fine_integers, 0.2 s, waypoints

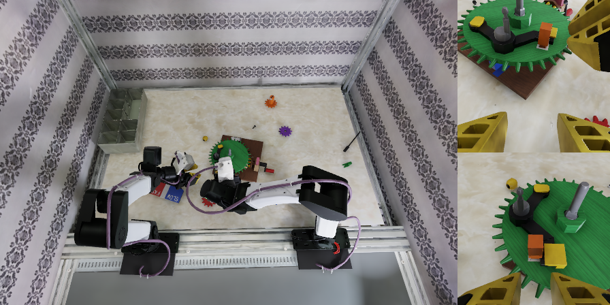R 236 39 97, 85 14 -51, 18 -98 4, 21. L 244 144 84, 29 -84 -46, -93 -37 9, 36. Camera -177 22 957, 50 0 -87, -2 -100 -1
23577,3909,9674,-26655,-2728,-15312,2057,24363,14383,8442,18924,-12138,10649,3573

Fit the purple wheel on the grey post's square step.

23089,3818,11336,-26388,-2631,-15231,1977,24367,14349,8505,18847,-12182,10755,3540
